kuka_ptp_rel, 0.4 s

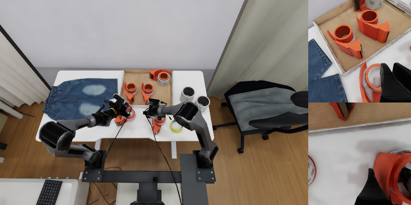R joints 53 121 -66 -31 33 87, 281 -32 56, 29 -4 -96, -16 -99 -1, 46. L joints -28 81 -23 2 -14 9, 294 146 178, 65 -38 -66, -57 -81 -10, 12. Camera -163 -19 1061, 48 -1 -88, 0 -100 1

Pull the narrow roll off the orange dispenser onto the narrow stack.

R: PTP_REL {A1 -0.17, A2 -6.59, A3 -1.57, A4 5.49, A5 7.41, A6 -6.72}
R: GRIP(46.2)
